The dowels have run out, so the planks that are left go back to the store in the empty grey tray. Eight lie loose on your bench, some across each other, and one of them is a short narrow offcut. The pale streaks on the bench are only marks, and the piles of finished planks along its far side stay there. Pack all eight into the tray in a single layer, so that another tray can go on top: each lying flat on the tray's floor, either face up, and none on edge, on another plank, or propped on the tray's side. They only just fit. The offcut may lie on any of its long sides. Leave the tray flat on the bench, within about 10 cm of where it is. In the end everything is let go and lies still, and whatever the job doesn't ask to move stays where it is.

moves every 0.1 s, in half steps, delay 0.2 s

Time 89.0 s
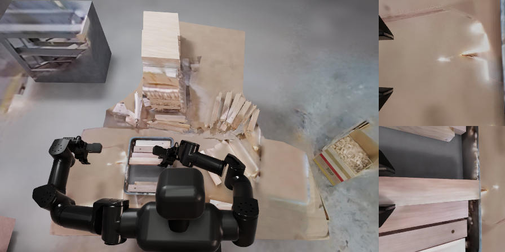C561 R459842373442581502503500600041e558766329 L358824371505600499497500400064e373746292

R500508504
R500508504
R500508502
R498510500500498500490
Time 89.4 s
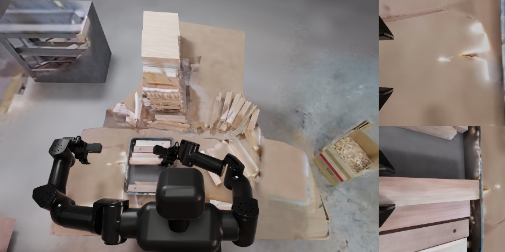C561 R459843374442581501502500600041e557766329 L358824371505600499497500400064e373746292

R498510498
R500512498
R500510500
R500510502
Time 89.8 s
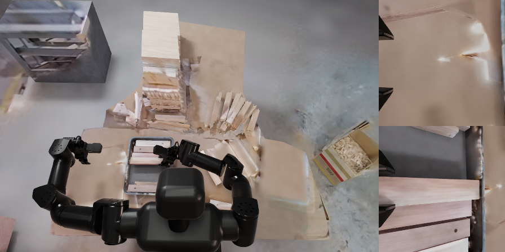C561 R459845375442581501502499600041e556766329 L358824371505600499497500400064e373746292

R498506504
R499504506e493490507
R499504506e493492507
R501506508
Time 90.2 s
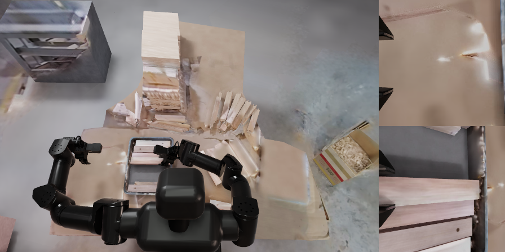C561 R459846376441581501502500600041e555766329 L358824371505600499497500400064e373746292

R500508502
R500508500
R500510498
R500510498
